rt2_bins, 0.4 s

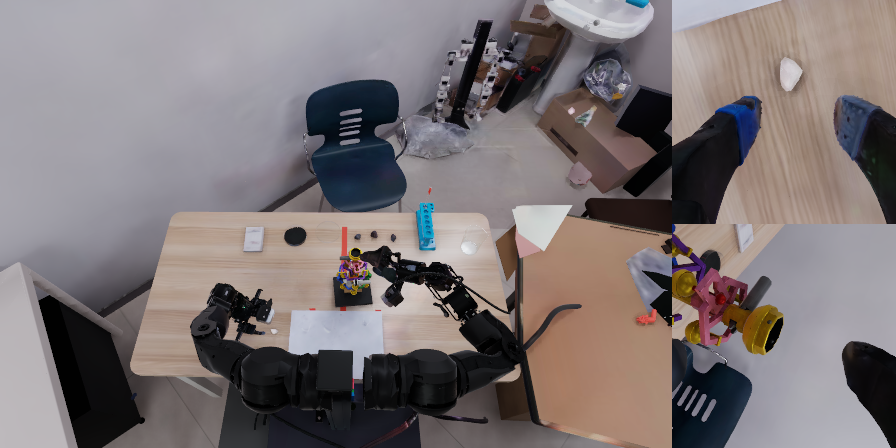R 330 -56 296, 38 84 -39, -3 44 90, 80. L 232 253 51, -14 -47 -87, -96 29 0, 40. Camera -139 9 1249, 53 2 -85, 1 -100 -2

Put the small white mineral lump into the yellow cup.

0 128 128 128 128 128 128 29 129 123 116 130 130 126 141
